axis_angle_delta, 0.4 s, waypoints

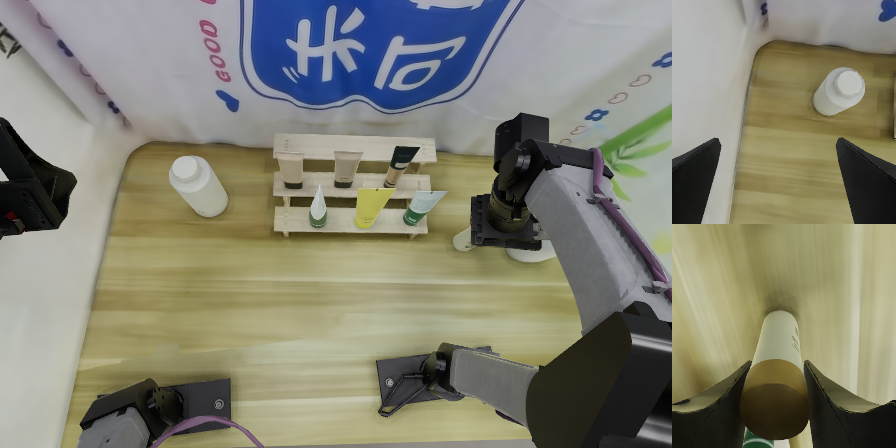R 233 -331 83, -8 -36 -93, -97 25 -2, 38. L 275 271 315, 83 -1 -55, -1 -100 1, 87. Camera 85 -20 663, 31 -9 -95, -11 -99 6

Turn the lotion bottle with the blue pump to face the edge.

right position: -0.7 -0.5 -0.7; rotation: -0.86 0.38 -0.34 2.3; gripper: 2.2
left position: 0.0 0.0 0.0; gripper: 8.7
